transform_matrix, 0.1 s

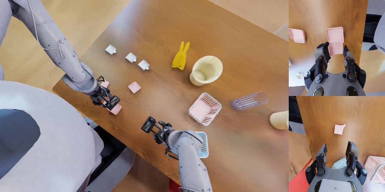R 289 -185 101, -8 41 -91, 98 20 0, 65. L 190 107 94, 4 -34 -94, -99 -12 1, 41. Camera 223 -144 847, 18 18 -97, 73 -68 1
right matrix: -0.178 0.981 -0.081 0.289 0.889 0.196 0.414 -0.185 0.422 0.001 -0.907 0.101; gripper: 0.065
left matrix: 0.117 -0.992 0.038 0.190 -0.931 -0.123 -0.344 0.107 0.346 0.005 -0.938 0.094; gripper: 0.041

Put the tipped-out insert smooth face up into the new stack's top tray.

right matrix: -0.179 0.980 -0.082 0.289 0.889 0.197 0.413 -0.186 0.422 0.001 -0.907 0.101; gripper: 0.066
left matrix: 0.132 -0.990 0.044 0.192 -0.929 -0.139 -0.343 0.102 0.346 0.005 -0.938 0.094; gripper: 0.028
